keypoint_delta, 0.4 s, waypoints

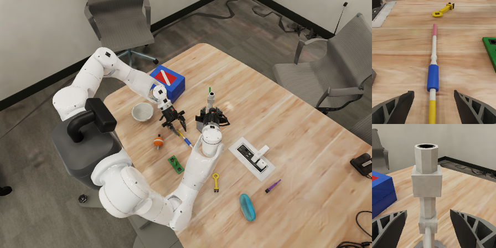R 119 913 629, 7 35 94, 100 0 -7, 51. L -30 1096 601, 50 60 -63, -78 0 -62, 45. Camera 1146, 0 86 51, 100 0 0

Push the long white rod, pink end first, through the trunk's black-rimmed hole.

R504515541502499500493498503 L531536465501499502495499496
